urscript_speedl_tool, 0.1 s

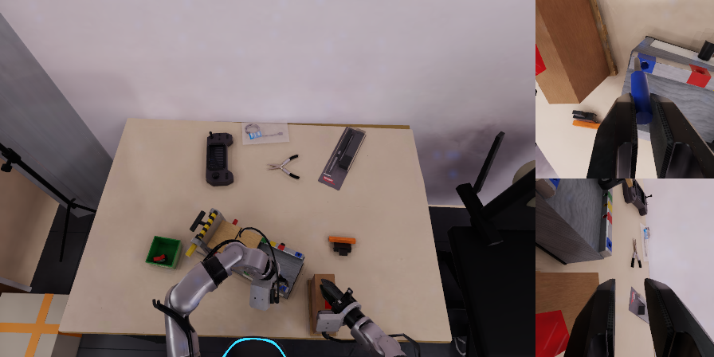R 145 935 190, -54 35 77, 6 -89 45, 21. L 22 937 199, 34 94 -7, -90 35 26, 11. Camera 1099, 0 88 48, 100 1 0

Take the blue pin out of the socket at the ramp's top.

speedl(in_tool([0.000, 0.000, 0.000, 0.00, 0.00, 0.00]), a=5) # right
rq_move(188) # right
speedl(in_tool([0.015, 0.006, -0.002, 0.41, 0.25, -0.51]), a=5) # left
rq_move(255) # left
